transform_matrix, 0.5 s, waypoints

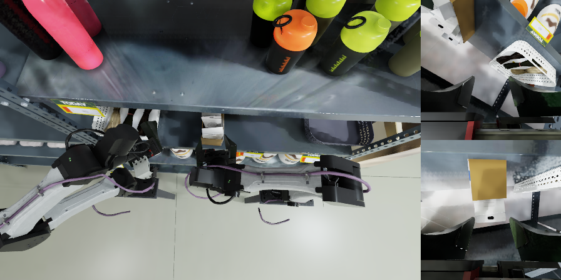R 169 -10 134, 77 20 -61, -18 98 8, 87. L 173 218 193, 55 -31 -77, -28 80 -53, 87. Camera -59 -11 831, 31 1 -95, 5 -100 0
right matrix: -0.610 -0.184 0.771 0.169 -0.048 0.980 0.195 -0.010 -0.791 0.082 -0.607 0.134; gripper: 0.087
left matrix: -0.784 -0.285 0.552 0.173 -0.512 0.799 -0.315 0.218 -0.351 -0.529 -0.772 0.193; gripper: 0.087

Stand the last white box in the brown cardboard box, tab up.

right matrix: -0.605 -0.275 0.747 0.143 -0.049 0.949 0.310 -0.010 -0.795 0.151 -0.588 0.155
left matrix: -0.783 -0.285 0.553 0.173 -0.512 0.799 -0.314 0.219 -0.352 -0.529 -0.772 0.193
